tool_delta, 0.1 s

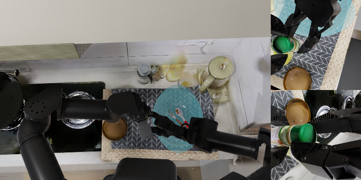R 28 1199 332, -68 59 43, 44 -14 89, 45. L 13 1126 329, 11 99 12, -94 14 -30, 41. Camera 1381, -2 92 38, 100 2 0

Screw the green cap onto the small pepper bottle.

R500500500500500500455 L499501505500500500459
